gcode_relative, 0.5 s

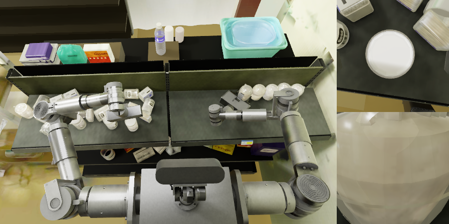R 588 -400 33, 69 -69 -24, -71 -71 0, 70. L 406 254 145, 33 6 -94, 17 -98 0, 80. Camera -47 39 1086, 45 1 -89, -2 -100 -2

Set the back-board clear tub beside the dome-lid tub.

T1 G91 G1 X0.1 Y-0.9 Z0.4 A0.0 B0.1 C-0.6 S80.0
T2 G91 G1 X0.1 Y5.9 Z-35.8 A0.0 B-0.1 C0.0 S80.0
